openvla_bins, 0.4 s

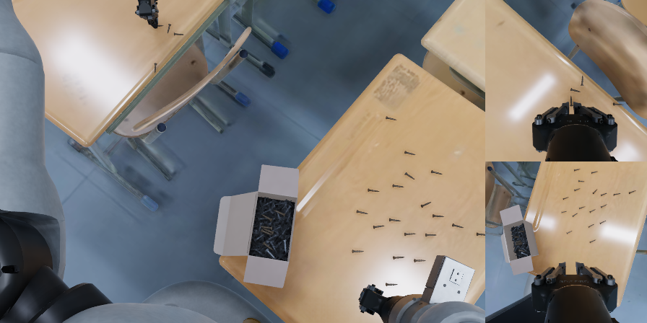R 202 216 860, -8 7 99, 90 43 4, 20. L -186 -297 1160, 3 30 95, 6 95 -30, 10. Camera 1029, 0 -30 -95

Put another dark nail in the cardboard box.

128 128 128 128 128 128 50 128 127 126 128 127 128 0
